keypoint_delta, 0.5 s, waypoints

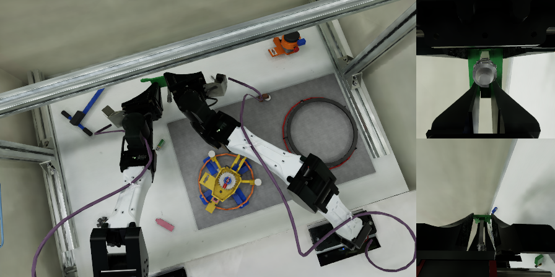R -107 795 329, -35 33 88, 21 94 -27, 43. L -159 798 305, -10 30 95, 19 94 -28, 15. Camera 956, 0 98 19, 100 0 0

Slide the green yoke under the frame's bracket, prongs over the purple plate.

R500499500509542488491461512 L500500500504521494496480506
